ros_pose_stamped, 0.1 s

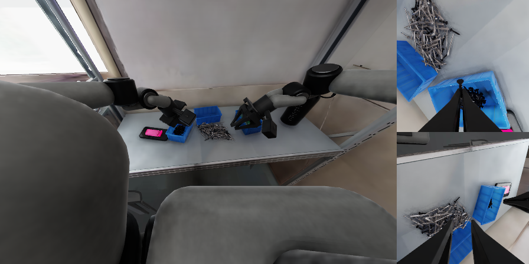R 372 -78 145, 0 64 -77, 0 77 64, 23. L 422 122 108, 20 -40 -89, -73 55 -41, 2. Base. Camera 65 61 430, 69 0 -72, 0 -100 0
right_pose: {position: {x: 0.3723, y: -0.0784, z: 0.1451}, orientation: {x: 0.000, y: 0.940, z: 0.341, w: 0.001}}
right_gripper: {position: 0.0226}
left_pose: {position: {x: 0.4221, y: 0.1225, z: 0.1077}, orientation: {x: -0.413, y: 0.881, z: -0.230, w: 0.005}}
left_gripper: {position: 0.0025}
base: {forward: 0.0000, left: 0.0000, turn_left: 0.000}

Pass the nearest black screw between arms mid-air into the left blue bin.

right_pose: {position: {x: 0.3723, y: -0.0784, z: 0.1451}, orientation: {x: 0.000, y: 0.940, z: 0.341, w: 0.002}}
right_gripper: {position: 0.0240}
left_pose: {position: {x: 0.4248, y: 0.1431, z: 0.1054}, orientation: {x: -0.499, y: 0.856, z: -0.132, w: 0.002}}
left_gripper: {position: 0.0000}
